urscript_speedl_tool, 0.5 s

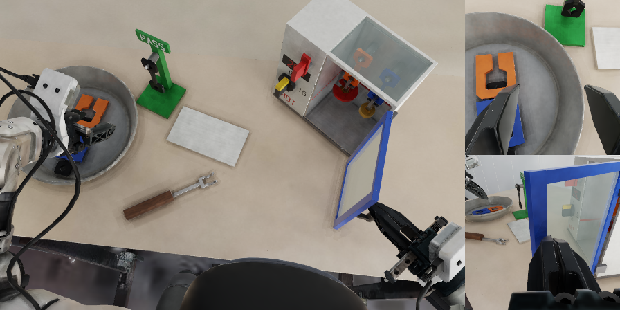R 191 523 120, -64 10 76, 76 1 64, 0. L -225 589 278, 34 75 57, 90 -9 -43, 55. Camera 681, 0 94 35, 100 0 0

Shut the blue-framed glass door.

speedl(in_tool([0.016, -0.021, 0.157, -0.43, 0.00, 0.05]), a=5) # right
rq_move(255) # right
speedl(in_tool([0.132, 0.237, 0.049, -0.49, 0.82, 0.33]), a=5) # left
rq_move(141) # left
